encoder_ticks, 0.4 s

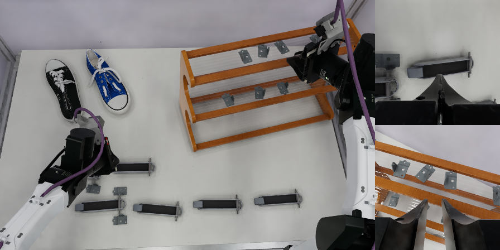R joints -12 96 103 -29 -39 -17, 483 -308 350, 83 46 -31, 49 -87 3, 23. L joints -18 80 45 -12 7 -25, 321 165 84, 60 -33 -73, -5 -93 37, 0. Camera 7 2 1003, 41 -5 -91, -4 -100 4
1908,3143,3216,1717,1610,1859,23,1840,2960,2559,1907,2123,1769,0

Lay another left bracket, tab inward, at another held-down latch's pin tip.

1856,3232,3335,1694,1589,1877,23,1830,2986,2547,1937,2102,1759,0
